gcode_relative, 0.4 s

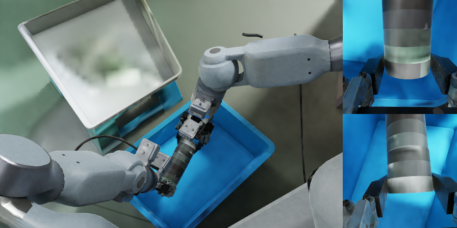R 325 36 190, -28 41 -87, 84 54 -1, 52. L 255 143 187, -12 -27 -95, -80 -54 26, 52. Camera 113 201 1380, 26 -14 -96, -47 -88 0

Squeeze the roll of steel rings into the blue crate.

T1 G91 G1 X-0.3 Y1.6 Z-50.9 A0.2 B0.1 C0.1 S11.7
T2 G91 G1 X0.5 Y-1.2 Z-51.1 A0.3 B0.3 C0.2 S11.4
